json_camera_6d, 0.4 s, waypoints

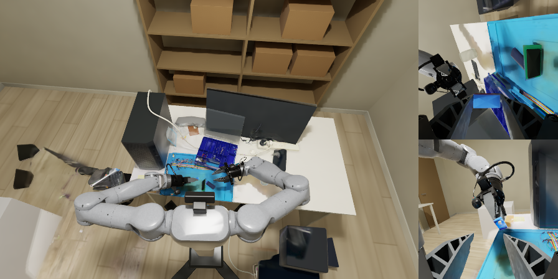R 29 213 1235, -97 22 -6, -21 -73 65, 35. L -80 229 1253, 89 3 45, -44 25 86, 33. Camera 1329, -1 -52 -85
{"right": {"position": [0.029, 0.213, 1.235], "rotation": [-0.104, -0.645, -0.757, -0.207, -0.731, 0.650], "gripper": 0.035}, "left": {"position": [-0.080, 0.229, 1.253], "rotation": [0.081, 0.969, -0.234, -0.439, 0.245, 0.864], "gripper": 0.033}}

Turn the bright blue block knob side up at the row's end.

{"right": {"position": [0.015, 0.214, 1.240], "rotation": [-0.040, -0.448, -0.893, -0.230, -0.866, 0.445], "gripper": 0.035}, "left": {"position": [-0.069, 0.236, 1.252], "rotation": [0.157, 0.962, -0.222, -0.224, 0.253, 0.941], "gripper": 0.000}}
